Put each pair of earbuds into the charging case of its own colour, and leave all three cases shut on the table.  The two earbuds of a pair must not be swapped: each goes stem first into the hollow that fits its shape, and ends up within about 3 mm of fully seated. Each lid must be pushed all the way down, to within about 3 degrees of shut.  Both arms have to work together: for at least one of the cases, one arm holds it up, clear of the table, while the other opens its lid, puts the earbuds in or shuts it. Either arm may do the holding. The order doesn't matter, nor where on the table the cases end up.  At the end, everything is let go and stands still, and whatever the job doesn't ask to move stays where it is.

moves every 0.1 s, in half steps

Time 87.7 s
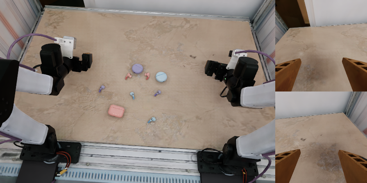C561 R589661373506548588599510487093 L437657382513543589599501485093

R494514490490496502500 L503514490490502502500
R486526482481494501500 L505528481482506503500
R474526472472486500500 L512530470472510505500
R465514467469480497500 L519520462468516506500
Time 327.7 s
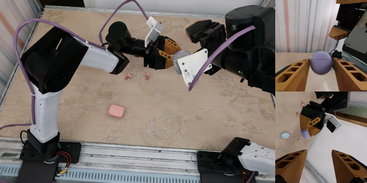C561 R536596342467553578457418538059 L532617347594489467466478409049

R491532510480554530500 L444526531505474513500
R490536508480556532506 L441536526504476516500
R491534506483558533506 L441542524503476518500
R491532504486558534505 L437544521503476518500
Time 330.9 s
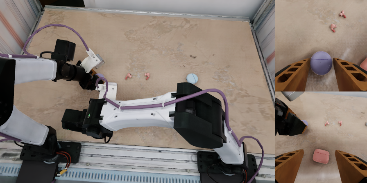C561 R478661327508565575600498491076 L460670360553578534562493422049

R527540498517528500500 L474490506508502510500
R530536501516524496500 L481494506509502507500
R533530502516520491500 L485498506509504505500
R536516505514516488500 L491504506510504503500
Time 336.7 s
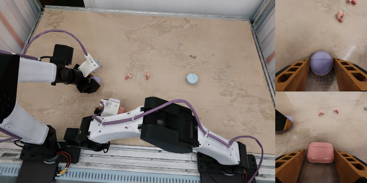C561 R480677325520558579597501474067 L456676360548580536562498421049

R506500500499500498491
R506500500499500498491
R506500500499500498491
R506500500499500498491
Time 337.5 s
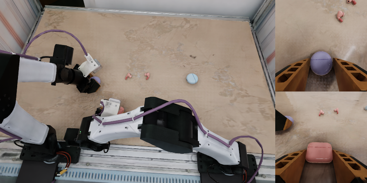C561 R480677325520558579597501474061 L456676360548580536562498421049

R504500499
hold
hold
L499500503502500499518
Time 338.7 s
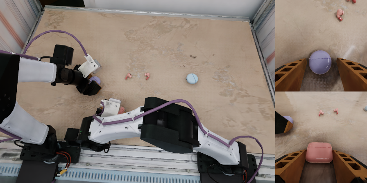C561 R481677325521558579597500475061 L456677359548581535562497421066

R504492499 L500486506507498497500
R498484501498500501500 L501472502509496496500
R494474500499500503500 L501458497513494495500
R481456506499498513500 L506442493512492491500
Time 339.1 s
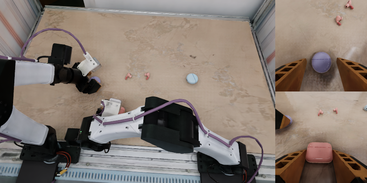C561 R481677324521559578597500474061 L456672360549577540562501422066

R466438512501494525500 L510438487506490489500
R465408527504484533500 L528434489494490485500
R462382541507474540500 L545434488483492483500
R470362555513466544500 L565424496475494480495
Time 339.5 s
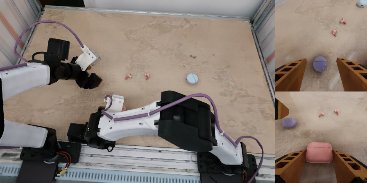C561 R483669324511564576598506481061 L460661361552573544565500424065

R474352569519462546500 L576412502472494479495
R483354571527460545500 L581406498470494478491
R485356571530458544500 L582408489466494479493
R493358568537458545500 L583412482462494481492
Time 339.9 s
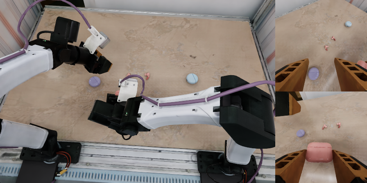C561 R489655331488563577598519500061 L472643364558570541566489426055

R495352569541458548500 L584416477458494480495
R503350568548462550500 L585420475458494480493
R506344569553464552500 L587420474458492482495
R487364555546474546500 L559452474465494488493
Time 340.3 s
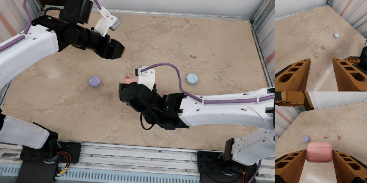C561 R498646338466551579593529521061 L485627364564568534565475429046

R486366546546478544500 L551460476468494489500
R488364541548480543500 L547466477468494491500
R506368543548482543500 L555456480472496490500
R518358545553484546500 L564444481476496488500
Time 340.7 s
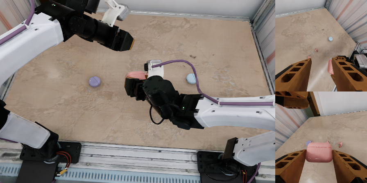C561 R501641342454540580588534534061 L493619363567568530566465433043

R518350540555482547500 L564444481476496488500
R515352533555484545500 L557452481475496491500
R522342528562482546500 L562450482474496489495
R510354520555486540500 L543472483477496492495
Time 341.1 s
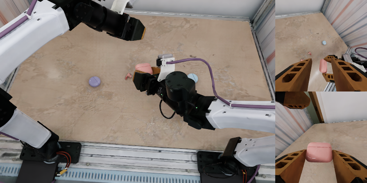C561 R507635346445525580582536545061 L502608362571565528564457436040

R525348518559486541500 L552464479477496492500
R532340511566484540500 L558460477475496491500
R529352508560488536500 L549466483480498493500
R533348502564488537500 L549466483480498493500
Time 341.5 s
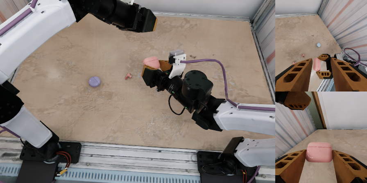C561 R512629348439510578576535555061 L509601360574563525563450440039

R520356496558488533500 L535484484481498495500
R540358493565490532500 L550470480480498493500
R551354486572490529500 L559462476479498491500
R543362485567492527500 L550468480482498492500
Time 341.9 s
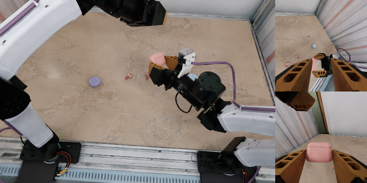C561 R517625349434498575572530563061 L516594358577560523560444443039

R545364482567494523500 L548474479482498492500
R545368478566494521500 L545480478480496493500
R542380481559498519500 L541488484483498496500
R536388481554500517500 L536502483485500500500
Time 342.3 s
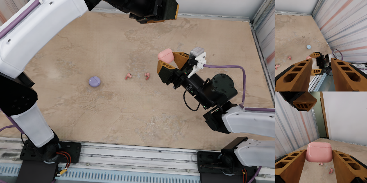C561 R523621349432487572569523569061 L521588355579557520558438447039

R529394480550500517500 L528516484484500502500
R528400484545502516500 L524534484485502506500
R525404486541504516500 L521542483487504510500
R519406488539504517500 L516540487488504509500
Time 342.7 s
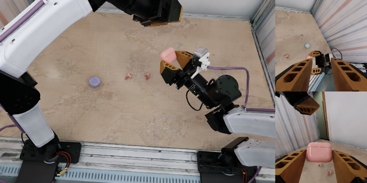C561 R524619348431484571568519571061 L523590354579559518558437449039

R517408489539504517500 L513546490489504511500
R518412491536506516500 L512548491489504511500
R517416493535506516500 L513550488489504511500
R517418493532506515500 L513550488489504511500
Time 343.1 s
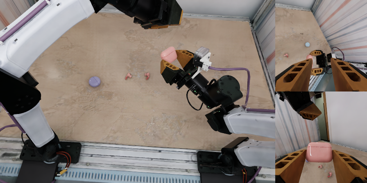C561 R525617347431481570568517572061 L524592353578560516559437450039

R517422493530506516500 L512550491489504511500
R512430493527504515500 L512548491489504511500
R510438492525502514500 L510546492491504510500
R507448495520502512500 L510546492491504510500
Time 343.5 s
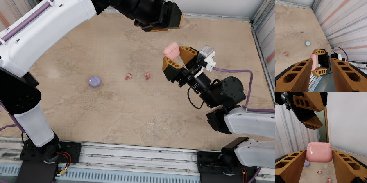C561 R526612346433472568568514572061 L524594353577562515560437450039

R506462498514502507500 L512544491491504510500
R502478499506502504500 L512538491493504509500
R500492500 L510536492492504507500
R501500502 L509534494494504507500
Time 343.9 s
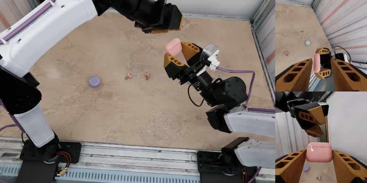C561 R526607346434467567568511573061 L524595352577562514560437451038

R501504502 L509534494494504507500
R499506503 L509530494494504507500
R499508503 L509528494494504507500
R499508503 L509526494496504506500
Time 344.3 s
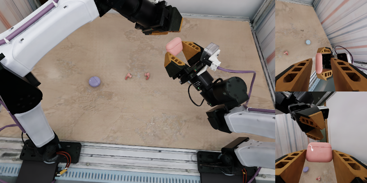C561 R527607346434466567568512572061 L525597352576564513561437451038

R497510503 L507520495496502506500
R497510503 L502510495
R498508501
R498504501
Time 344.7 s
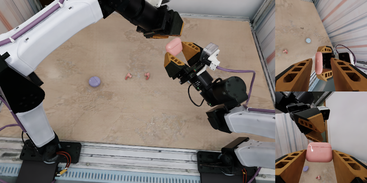C561 R527608347434468568569512572061 L525600351575566511562438452038

L500496500
L501496502
L501494502
L501494502
L501494502
L501494504
L501494504
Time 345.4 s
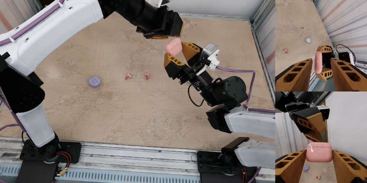C561 R526608347434468568569512572061 L525600351574566511562438452038

L500494504
L499494503
L499496503
hold
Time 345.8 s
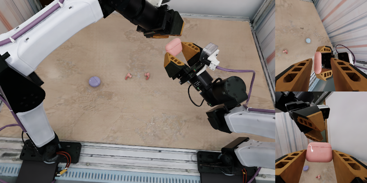C561 R526608347434468568569512572061 L526599351575566511562438452038

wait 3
L494508502
L491514504499498503500
L494520500497500503500
L496526495495502504500
L499530492496502506500
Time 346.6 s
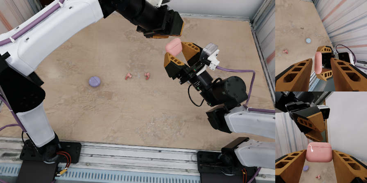C561 R526608347434468568569512572061 L525600351574566511562438452038

L500532489494502507500
L501526491495502504500
L502528488495502504500
L502530488493504505500
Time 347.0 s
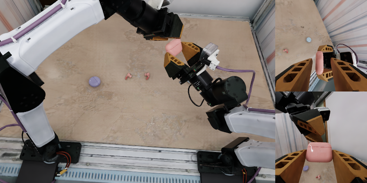C561 R526608347434468568569512572061 L525602351573567510563439452038

L504528488495504504500
L504522490495504504500
L504524490495502504495
L503524490495502504495
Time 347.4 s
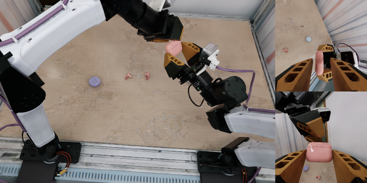C561 R526608347434468568569512572061 L526602350573568509562439452035

L501522493495502504492
L500522494495502504495
L500522496
L500522494
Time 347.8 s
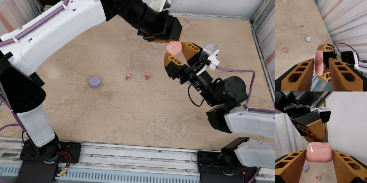C561 R526608347434468568569512572061 L526603350573568508563439452029

L500520496
L500514496
L501506497
L500502496
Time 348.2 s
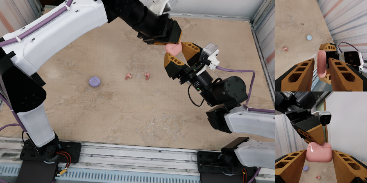C561 R526608347434468568569512572061 L526606349572569507564439452029

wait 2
L502494499
L502494499
L502494499
L502494499
L500494500
L502494499
L502494499501500497495
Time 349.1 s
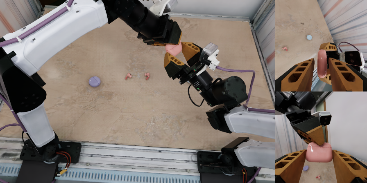C561 R526608347434468568569512572061 L526606349571570507564439452028

L502494499501500497495
L502496499501500497495
L502494499501500497495
L500496500501500497495
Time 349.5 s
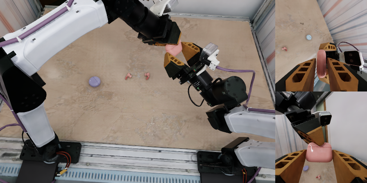C561 R526608347434468568569512572061 L526606349572569506563439452021

L500496500502498499495
L498496501500498500495
L498498501500498500495
L497496503495498493508
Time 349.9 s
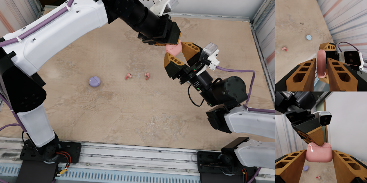C561 R526608347434468568569512572061 L526606349572569506563439452021

L496496506488496487500
L496496506478494477500
L499490503470494469500
R501492497 L498486501463492461500
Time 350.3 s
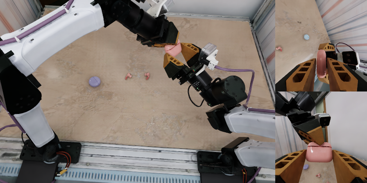C561 R526609347434470569569513571061 L526607350578563503558430458021

R503490497506498504500 L500484500460492458500
R503490497506498504500 L500482500457492457500
R503490497506498504500 L500482500455492458500
R503490497 L502482499455494458500
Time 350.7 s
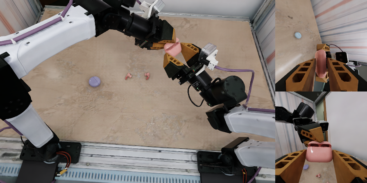C561 R526609347434470569569513571061 L525607350589546497543414475022

R501490497 L502484499453494458500
R500492496 L502484499453494458500
R500494496 L501486502453494458500
R501494497 L501486502456494460508
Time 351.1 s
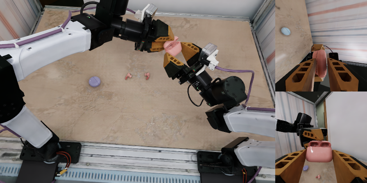C561 R526608347434468568569512572061 L525606350597525494525403494022

R501496497 L501488502457496461500
L501490502461496466500
L501492502462498470500
R498506501 L501498502468498478500
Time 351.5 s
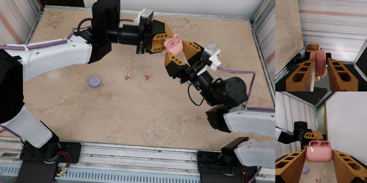C561 R527606346435464567568511572061 L525603350600506494506401509021

R497512503494500496500 L501506504472500483500
R499518507491502495500 L503512507479500491500
R499520507491502495500 L504514509484500498500
R497520508491502495500 L503516507487500501519
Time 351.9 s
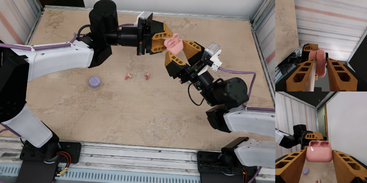C561 R527605346435463566568511573061 L525603350600499494500401516025

R497520508491502495500 L503516507490500502519
R497520508491502495500 L505516507493500503511
R499520507491502495500 L503512507
R498516505494500496500 L501506504
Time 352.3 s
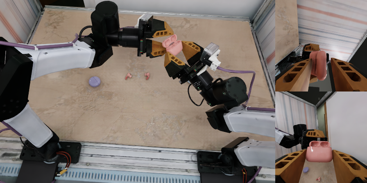C561 R526607346434466567568512572061 L525605350600500494502402520039

R499510503
R501506502
hold
hold
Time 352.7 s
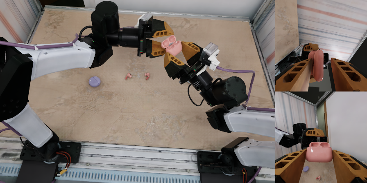C561 R526607346434467567568512572061 L525605350600500494502402520039

hold
L496500506
L491500510500496500500
L480508521497492503500
R500502500 L471516529493488505500
L458536547491482514500
L451550556492480523500
L463540543495484519500
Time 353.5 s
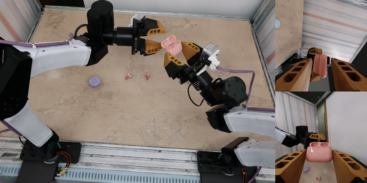C561 R526607346434467567568512572061 L520610357600506501506403525039

R502502499 L470546542505486528500
R503502497 L473552545516488535500
R503502497 L470560553523488542500
R505504496 L466570561528488549500
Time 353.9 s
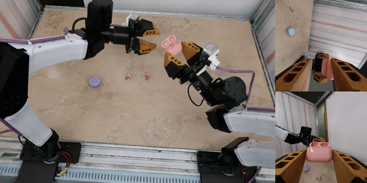C561 R526607346434467567568512572061 L516617362598520505518404520039

R507502495 L468584554526492554500
R507502495 L468592545524496559500
R507500495500502500500 L469592536522502560500
R506498493 L469590530523506562500
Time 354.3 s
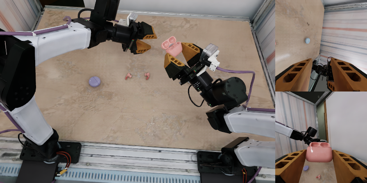C561 R527608346434467568568512572061 L514628369590542510541409509039

R506498493 L471590525521508563500
R506498493 L473588517518510562500
R503500497 L476586510516514562500
R503502497 L480584504514518563500
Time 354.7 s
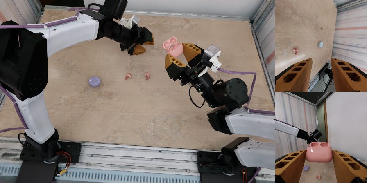C561 R527608345434467568568512572061 L511640374577563511564423500039

L483580496514520561500
L482578492512522562500
L478576489512522562500
L479572491512522562500
